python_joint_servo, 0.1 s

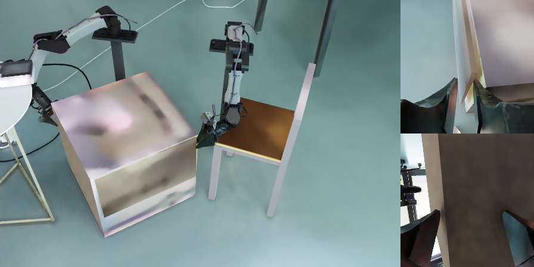R joints -50 194 138 -60 -46 60, 351 -479 337, 35 69 -63, -87 49 5, 87. L joints 5 166 77 58 61 25, 480 187 418, 49 -83 -25, -85 -52 6, 21. Camera 1708 303 1802, -68 -6 -73, -12 99 4
right.servo_j([-0.869, 3.387, 2.413, -1.045, -0.799, 1.043])
right.gripper.move(0.087)
left.servo_j([0.091, 2.904, 1.349, 1.007, 1.067, 0.433])
left.gripper.move(0.021)

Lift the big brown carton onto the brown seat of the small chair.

right.servo_j([-0.855, 3.408, 2.442, -1.057, -0.824, 1.044])
left.servo_j([0.047, 2.914, 1.351, 1.055, 0.977, 0.393])
